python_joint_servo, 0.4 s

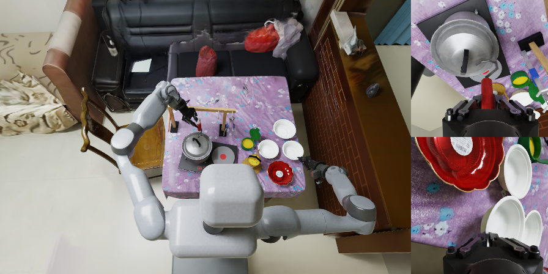R joints 8 2 -86 71 -20 30 7, 458 -571 68, 62 27 -73, 65 34 68, 7. L joints -35 -63 73 -53 135 12 -86, 561 65 309, -26 -53 -81, 86 -51 6, 22. Camera -101 24 1463, 46 0 -89, 0 -100 0
right.servo_j([0.148, 0.034, -1.504, 1.246, -0.357, 0.531, 0.121])
right.gripper.move(0.007)
left.servo_j([-0.603, -1.092, 1.278, -0.933, 2.359, 0.208, -1.508])
left.gripper.move(0.022)

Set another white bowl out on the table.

right.servo_j([0.104, 0.094, -1.537, 1.189, -0.342, 0.517, 0.178])
right.gripper.move(0.022)
left.gripper.move(0.000)
